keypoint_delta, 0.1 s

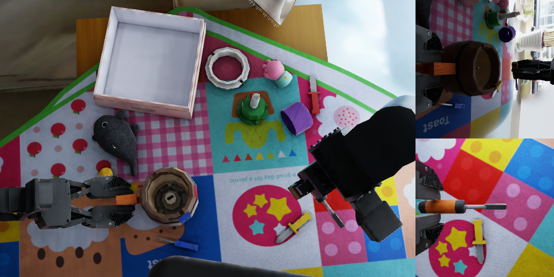R 188 1048 169, -6 100 4, -81 -2 -59, 20. L -149 1048 131, 88 47 9, 11 0 -99, 16. Camera 1115, 0 97 23, 100 0 0

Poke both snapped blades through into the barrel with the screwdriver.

R505515501491500481524501505 L500500500498500517501500485
